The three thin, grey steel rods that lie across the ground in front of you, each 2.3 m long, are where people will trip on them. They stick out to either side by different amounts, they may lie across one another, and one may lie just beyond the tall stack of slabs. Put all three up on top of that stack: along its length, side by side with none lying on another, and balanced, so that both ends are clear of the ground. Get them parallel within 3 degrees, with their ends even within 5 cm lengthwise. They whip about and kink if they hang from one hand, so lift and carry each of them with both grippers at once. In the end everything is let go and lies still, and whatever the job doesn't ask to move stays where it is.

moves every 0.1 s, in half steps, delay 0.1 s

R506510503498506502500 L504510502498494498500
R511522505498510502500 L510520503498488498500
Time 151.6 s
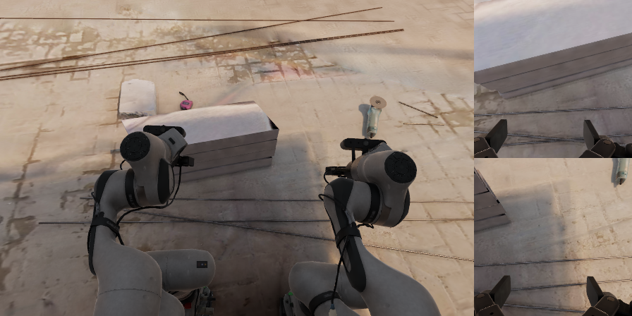C556 R599705377505587549600499491089e573657228 L453706386505589546600498494089e462656236

R523546512495522507500 L521544506493474495500
R538566518493532509500 L529564511491464493500
R555594525489548511490 L540592518489448489490
R565614532485558513490 L544612522487436487490
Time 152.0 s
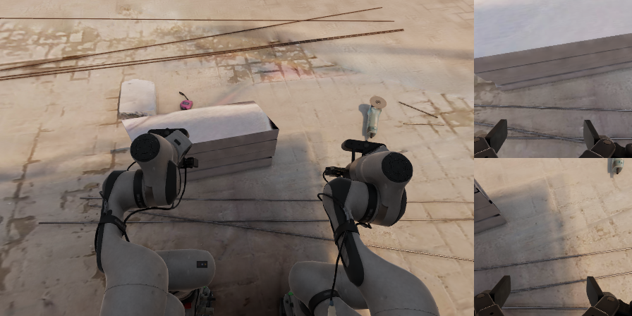C556 R602712378507589546598503479087e572652232 L458713386502590543600494508086e465654238

R574630535481564516472 L551628525483428486473
R576640539480568518480 L553634527480424484480
R576644543480570520462 L555636529480422484464
R577646547480572520472 L557638531480422482475
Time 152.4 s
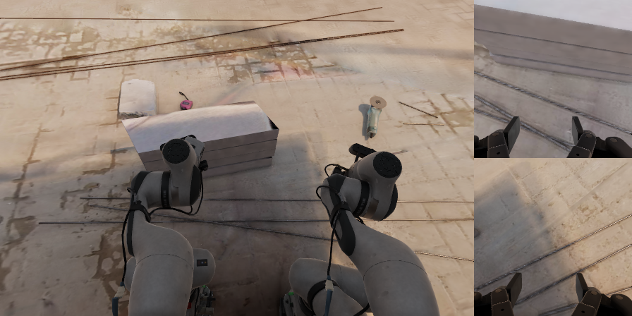C556 R612732382512593535585509448058e569640250 L466733388494594534590490543055e471646249

R577644549478572520464 L559640532480422482467
R578640555478572520474 L562640534480420482477
R578640559480572522483 L568636538480420480486
R578642561480570522493 L575634543480420478500
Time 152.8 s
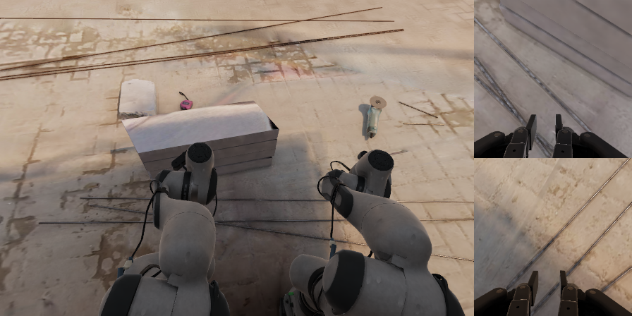C556 R622752385513597521560509421022e574631277 L473754389489597521565491575022e477636270

R578646561480570522500 L581636544482422476500
R578648561482572522500 L583638546482422476500
R574644561482570522500 L581636544482424476500
R570640560484566520500 L583630544481426474500
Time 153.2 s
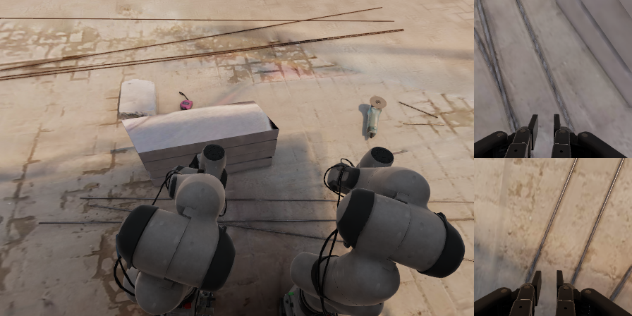C556 R634775390506600506524504403022e587632308 L481776391489599508527496596022e473631302

R564622556488556517500 L581614544485438473500
R559606551489546513500 L578602543489448473500e351548705
R548580542495530509500 L570582537492464477500
R540558534496518504500 L555566529494478482500
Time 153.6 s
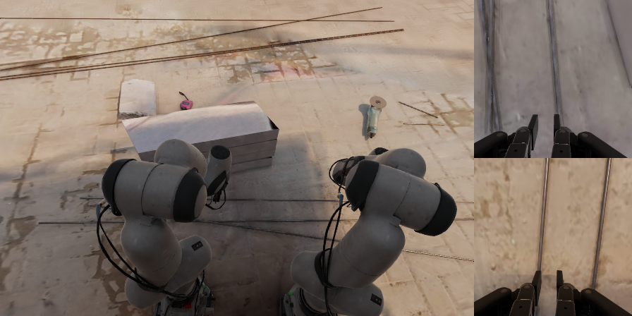C556 R640790395501600500505500400022e596639324 L489789394496600501505499600022e460634324

R527532526500510502500 L538540522497488490500
R518512520502506502500 L526518522502494496500
R512500517 L516502521
R509494513 L508494521
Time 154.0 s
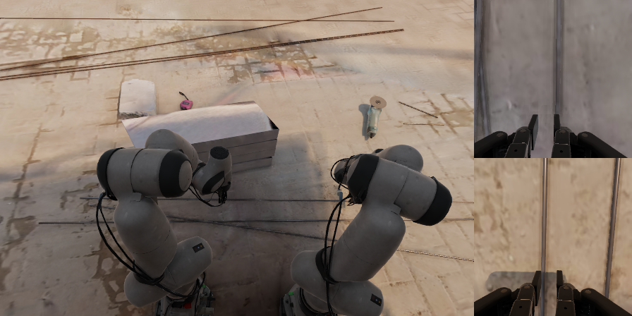C556 R642795397500600499502499400022e600643330 L493795395501600497500503600022e453638335

R507494511 L506492520
R505494510 L504492518
R505496508 L503494514
R502498504 L501496508
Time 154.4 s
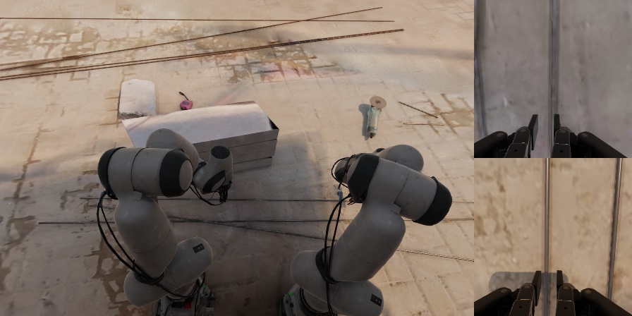C556 R643794398500600500500500400022e600643330 L494794397501600499500501600022e453638336

L498498504
hold
hold
hold
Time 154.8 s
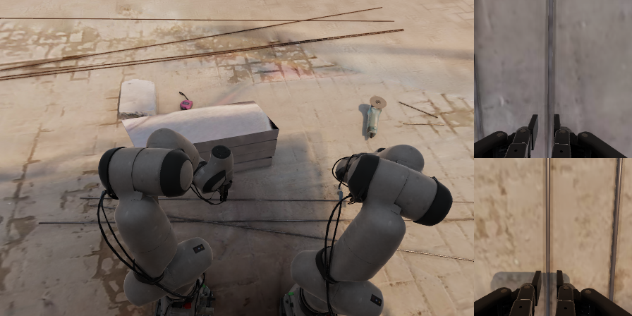C556 R644794398500600500500500400022e600643330 L494794398501600500499500600022e454638336

hold
hold
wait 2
R500510504 L498508502
R499520508 L498518504
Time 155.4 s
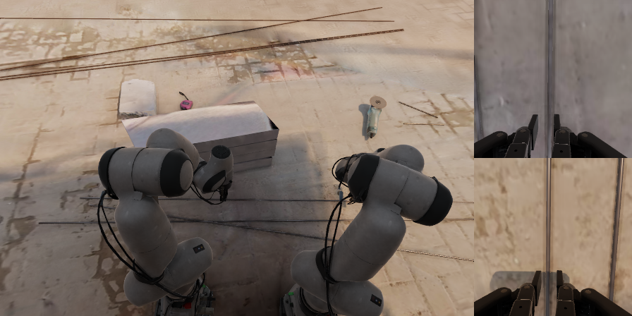C556 R643794398500600500501500400022e600644330 L493794398500600500500500600022e454639336

R499534508 L500532504
R501544506 L504544504
R503546506 L510550501
R505544506 L512552501496498496500
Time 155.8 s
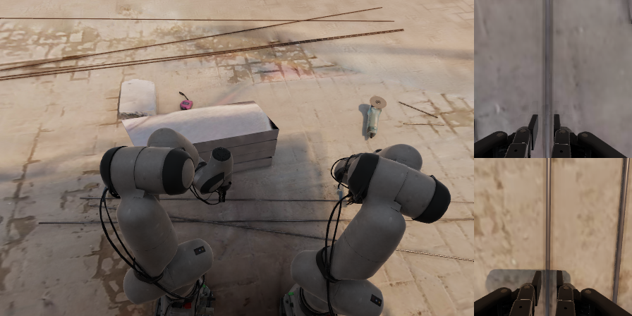C556 R643799398499600499501499400022e602646333 L492797398498600502500498600022e454640338

R505532508 L512544501495498494500
R505522508 L512536501496500496500
R505514508 L510526503
R505508508 L508522503
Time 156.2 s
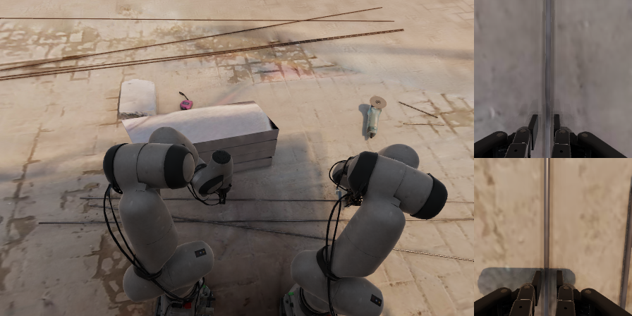C556 R643804398499600499501499400022e603648336 L492801398499600501500499600022e453643343

R505506506 L508518503
R505506506 L508518501
R504506504 L508518499
R504506504 L508518499
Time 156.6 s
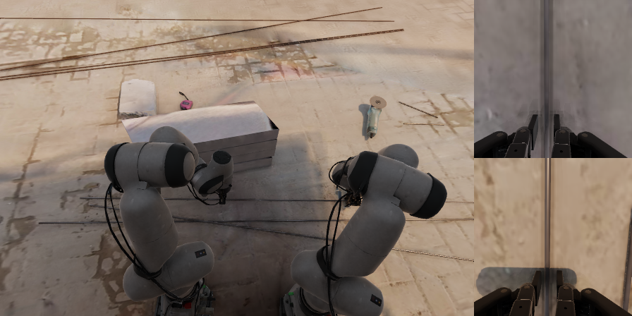C556 R643804398499600499501499400022e603649336 L492802398499600501500499600022e453643344

R502506504 L508516499
R502506504 L508516501
R502506504 L508514501
R502506504 L508514501
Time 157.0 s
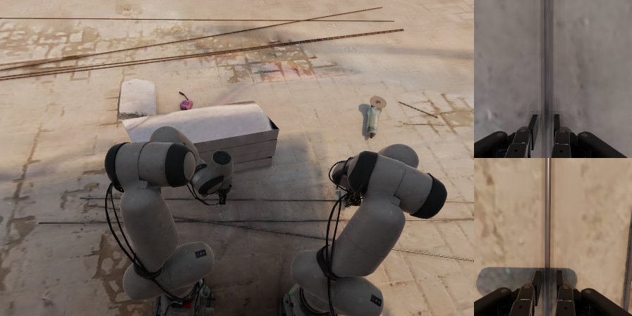C556 R643804399499600499501499400022e603649336 L493803398499600501500499600022e453644344

R502506504 L506512499
R502504502 L506510499
R500504500 L504506500
R500504498 L504506500
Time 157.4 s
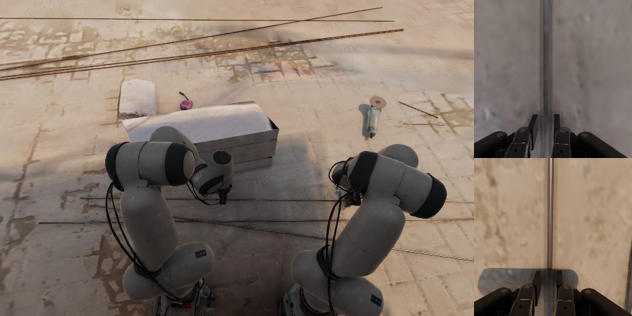C556 R643804399499600500501500400022e604649336 L493803398499600500500500600022e453644345

R500504498 L502506498
R500504498 L502506498
R500502498 L502502498
R500498498 L502496498
R500498498500500500478 L502496498498498498478
R500498498500500500478 L502496498498498498478
R500500496500500500481 L502496498498498498482
